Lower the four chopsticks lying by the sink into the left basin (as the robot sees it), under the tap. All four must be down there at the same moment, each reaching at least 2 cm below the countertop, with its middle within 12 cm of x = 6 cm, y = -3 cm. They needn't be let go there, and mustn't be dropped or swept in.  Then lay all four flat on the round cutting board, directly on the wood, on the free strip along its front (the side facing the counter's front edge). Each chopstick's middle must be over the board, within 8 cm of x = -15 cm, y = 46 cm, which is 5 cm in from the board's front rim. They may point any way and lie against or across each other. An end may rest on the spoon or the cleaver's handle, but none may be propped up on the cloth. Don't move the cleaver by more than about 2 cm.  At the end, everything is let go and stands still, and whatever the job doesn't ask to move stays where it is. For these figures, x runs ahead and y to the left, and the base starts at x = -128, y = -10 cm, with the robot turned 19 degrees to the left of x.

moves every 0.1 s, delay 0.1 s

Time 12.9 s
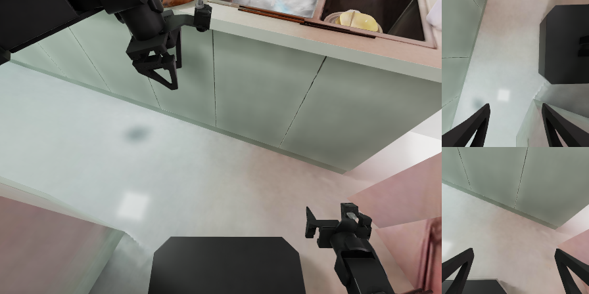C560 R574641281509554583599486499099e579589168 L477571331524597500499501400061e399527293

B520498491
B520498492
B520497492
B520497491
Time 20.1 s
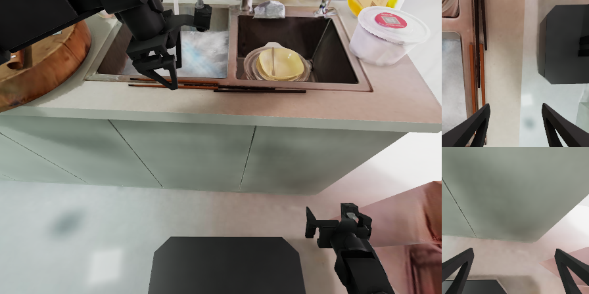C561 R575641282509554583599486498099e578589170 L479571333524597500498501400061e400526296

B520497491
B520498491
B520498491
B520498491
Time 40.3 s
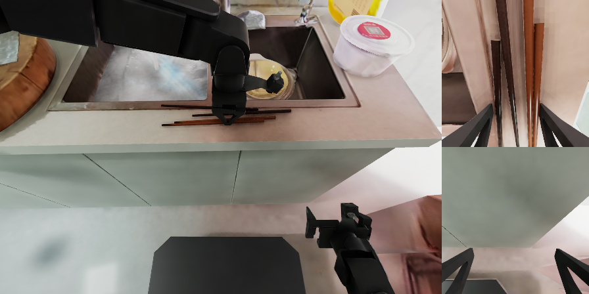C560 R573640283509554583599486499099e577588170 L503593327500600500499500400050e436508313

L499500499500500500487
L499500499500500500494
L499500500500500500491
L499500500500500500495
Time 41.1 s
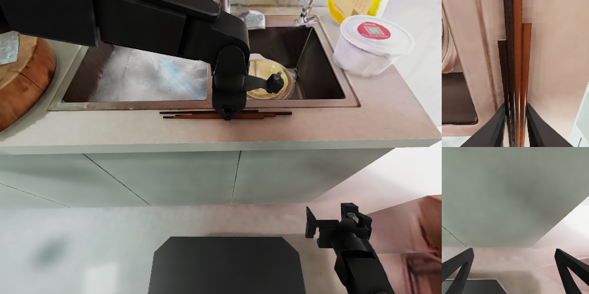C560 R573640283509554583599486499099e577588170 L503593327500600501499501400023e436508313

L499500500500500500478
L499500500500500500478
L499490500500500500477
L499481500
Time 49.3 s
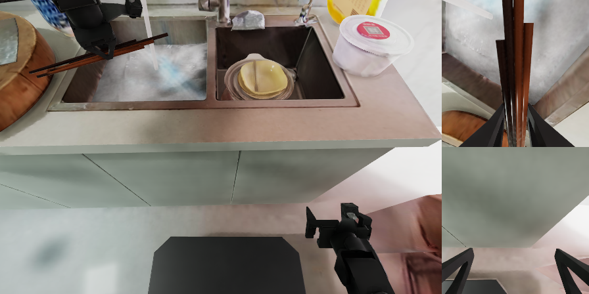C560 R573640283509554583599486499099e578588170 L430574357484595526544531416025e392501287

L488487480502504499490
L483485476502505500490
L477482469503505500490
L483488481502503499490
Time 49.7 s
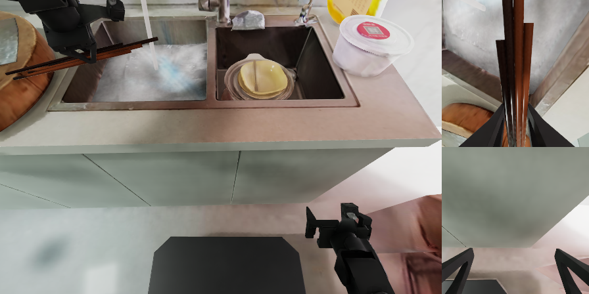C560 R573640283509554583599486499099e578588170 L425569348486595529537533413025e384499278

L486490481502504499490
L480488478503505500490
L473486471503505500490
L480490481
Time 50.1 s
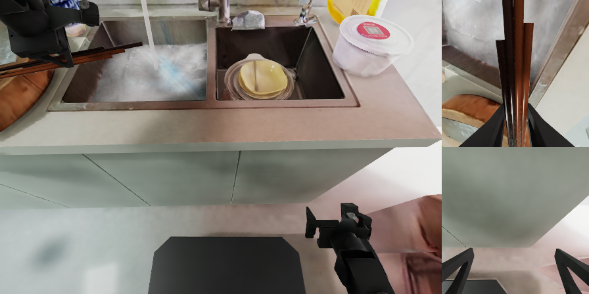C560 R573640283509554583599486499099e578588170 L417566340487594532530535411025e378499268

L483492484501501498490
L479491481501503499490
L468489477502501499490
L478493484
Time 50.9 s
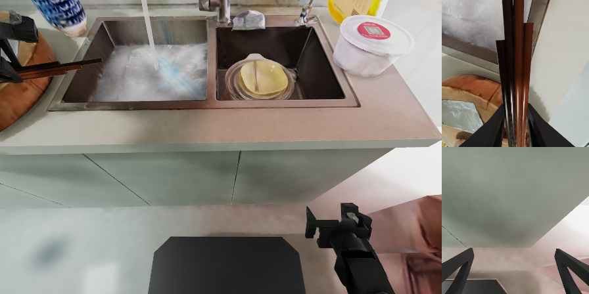C560 R573640283509554583599486499099e578588170 L400564327490594532523533409026e369501248

L474493493502497499490
L471494490501500499490
L460494488501498499490
L471495492502496499490
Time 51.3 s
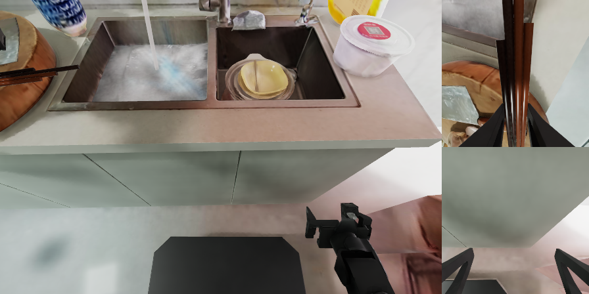C560 R573640283509554583599486499099e578588170 L390564322490595531521532408026e367502241

L473495493502496498490
L471495489
L459495487502497499490
L472495491502497499490
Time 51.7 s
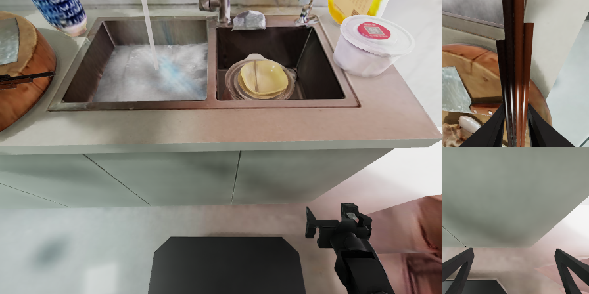C560 R573640283509554583599486499099e578588170 L381565319491595530521531407026e366504236

L474495492502497498490
L471495490
L459495486502497499490
L473496490502497499490
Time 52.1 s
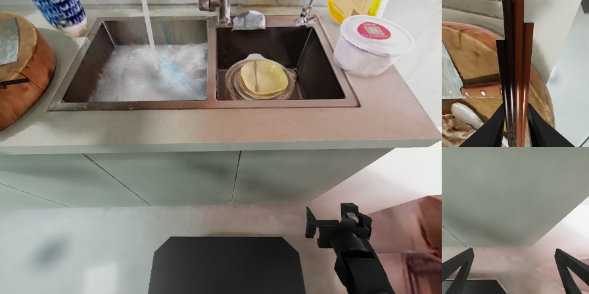C560 R573640283509554583599486499099e578588170 L368566314491595529520530407026e366505231

L476495492502497498490
L473496489
L462495487502497499490
L476495490502498498490
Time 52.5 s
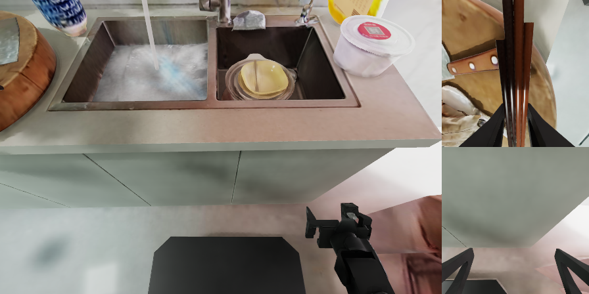C560 R573640283509554583599486499099e578588170 L357566310491596528519530406026e365506228

L481495492502498498490
L479496492
L480496491502498498490
L481497491
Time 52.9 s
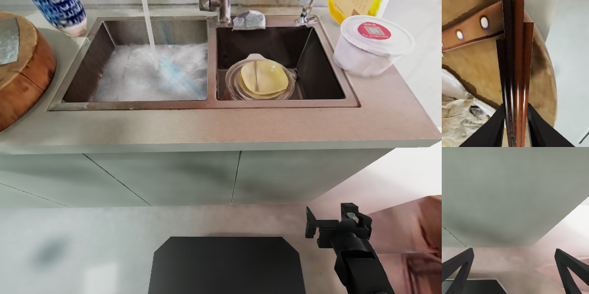C560 R573640283509554583599486499099e578588170 L348566307492596528519529406026e365506226

L484497492502498498490
L489496494
L491497495
L492497495
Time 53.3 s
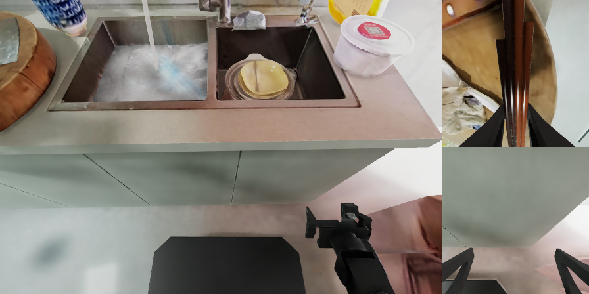C560 R573640283509554583599486499099e578588170 L344566306492596527520528406026e365506226

L490498494
L490498494
L490499493501499499490
L490499493
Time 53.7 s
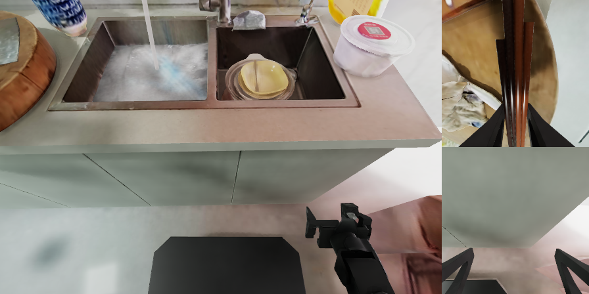C560 R573640283509554583599486499099e578588170 L341566305493596528519528406026e365506226

L494499494
L495500494
L497500495
L496500495
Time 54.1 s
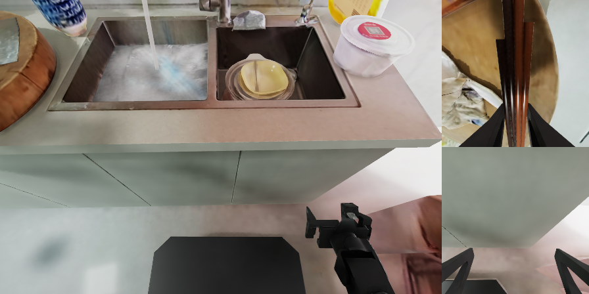C560 R573640283509554583599486499099e578588170 L340566305493596528519529406026e365507226

L497500495
L496500495
L498499496
L499499498
hold
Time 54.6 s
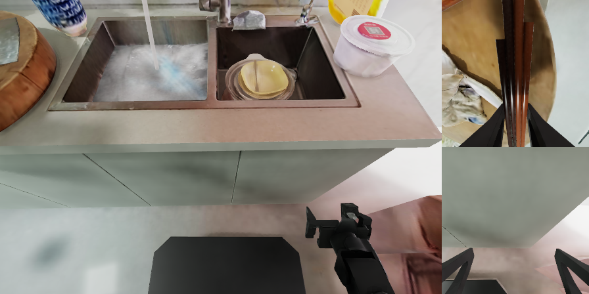C560 R573640283509554583599486499099e578588170 L339566303493596528520529407026e365507225

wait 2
L498501499498500499490
L497503499495500499490
L492507499491500499490
L492509501487501498490
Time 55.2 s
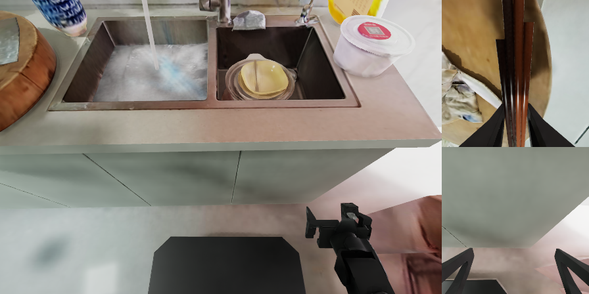C560 R573640283509554583599486499099e578588170 L338566302494596526522527406026e365507224

L497511505490501498490
L497512504493501500490
L498512499495500499490
L497510501496500502490
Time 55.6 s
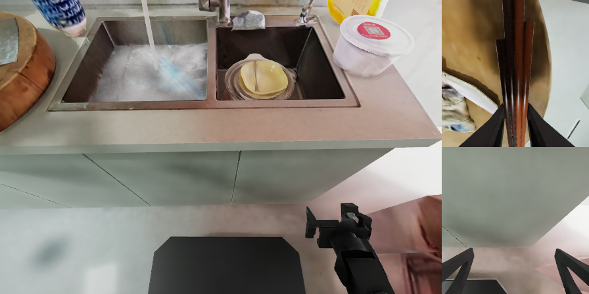C560 R573640283509554583599486499099e578588170 L335570301498599515522515404026e366504233

L501508504
L505508505
L504508505
L504507505
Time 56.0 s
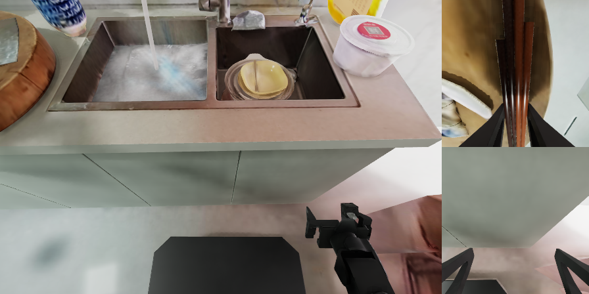C560 R573640283509554583599486499099e578588170 L334573300496599513523513403026e366505234

L503503505
L504500506
L503500506
L504500506
L504500506
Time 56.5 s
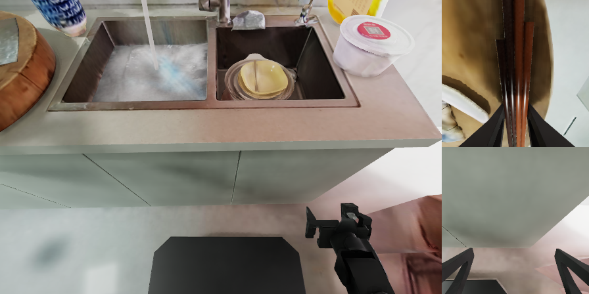C560 R573640283509554583599486499099e578588170 L334575300496599512523513403026e366505234

L504499505
L502499503
hold
hold
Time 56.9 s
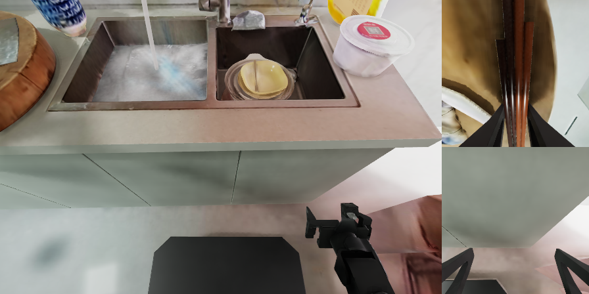C560 R573640283509554583599486499099e578588170 L334574301496599512522512403026e366505236

hold
L500500500500500499514
L500500500500500499512
L498500499500500501510
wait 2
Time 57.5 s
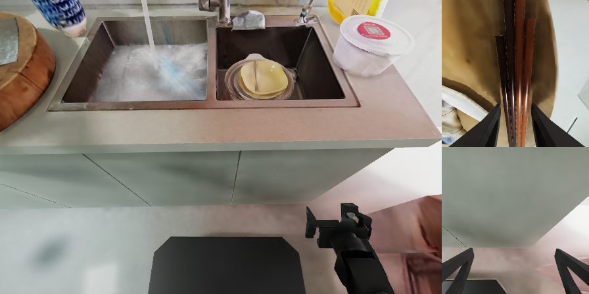C560 R573640283509554583599486499099e578588170 L334574302497599512522512403036e366504236

hold
hold
L499498499
L500495498
L500491498
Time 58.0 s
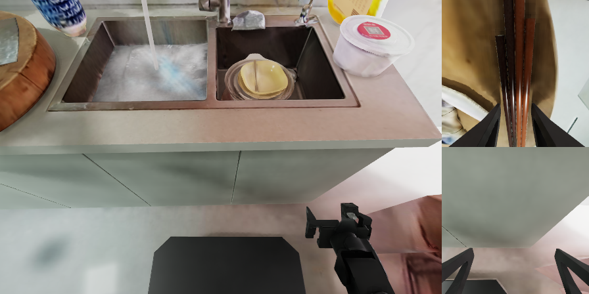C560 R573640283509554583599486499099e578588170 L334574301497599512522512403036e366504236

L501487500
L501483496505500499500
L501480491508500498500
L500470482514500496500
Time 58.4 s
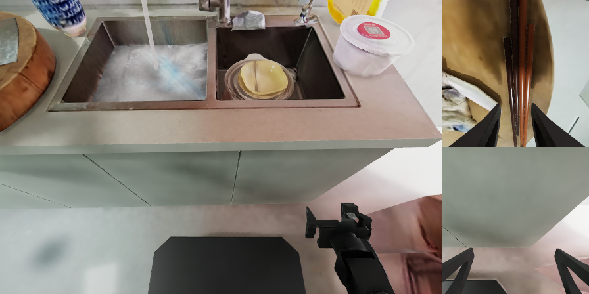C560 R573640283509554583599486499099e578588170 L335568302497599515521515403036e366505233

L500462480518499495500
L502467485516500496500
L502475490512501498500
L503486496507501499500
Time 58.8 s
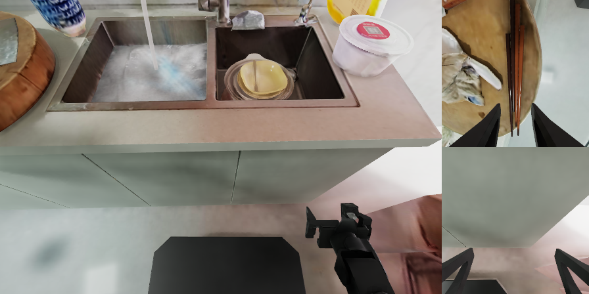C560 R573640283509554583599486499099e578588170 L334556295502594534523532408036e365510218

L501494497503500500500
L500499498
L499499498
L499499498
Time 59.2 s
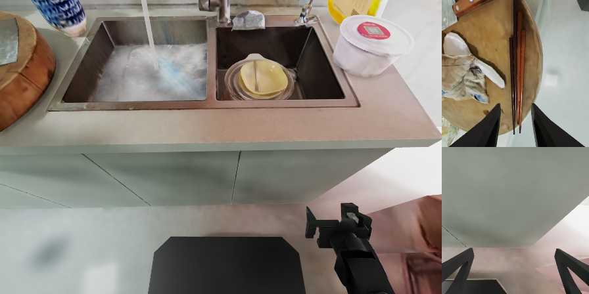C560 R573640283509554583599486499099e578588170 L335553294503593537523535409036e365511215

L499499498
L499500498
L500501498
hold
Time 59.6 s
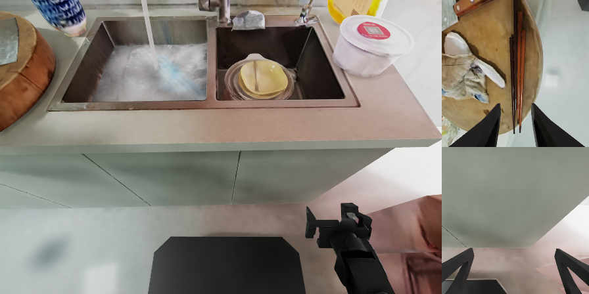C560 R573640283509554583599486499099e578588170 L335553294503593537523536409036e365511215

hold
hold
hold
hold
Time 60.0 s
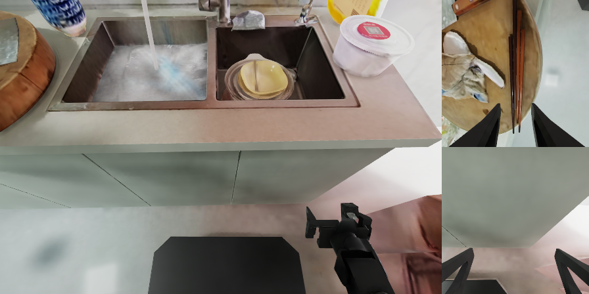C560 R573640283509554583599486499099e578588170 L335553294503593537523536409036e365511215

hold
hold
hold
hold
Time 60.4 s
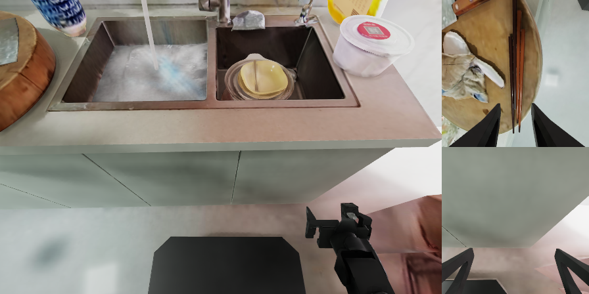C560 R573640283509554583599486499099e578588170 L335553294503593537523536409036e365511215

hold
hold
hold
hold
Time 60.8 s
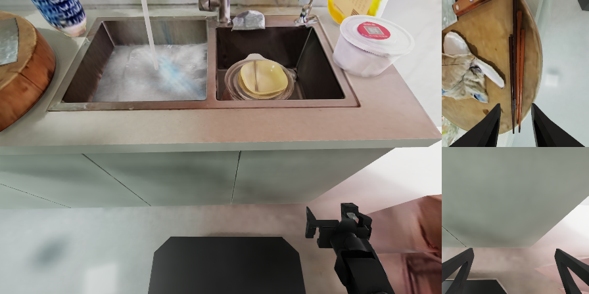C560 R573640283509554583599486499099e578588170 L335553294503593537523536409036e365511215

done
